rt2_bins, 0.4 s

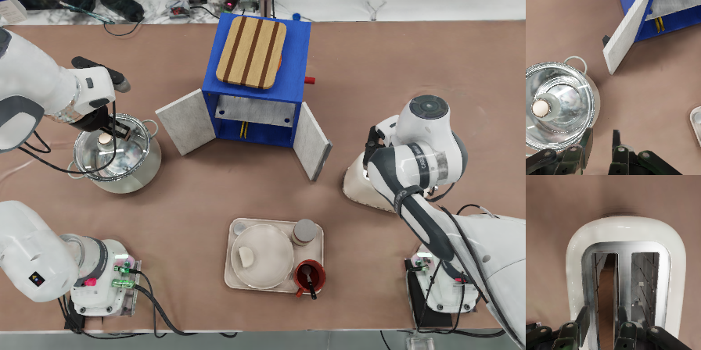R 223 -355 169, -6 -16 -98, 95 -30 0, 32. L 265 362 371, 16 -7 -98, -42 -91 0, 22. Camera -89 23 1036, 35 0 -94, -1 -100 0

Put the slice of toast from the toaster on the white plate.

0 128 128 128 128 128 128 194 128 128 128 128 128 128 192
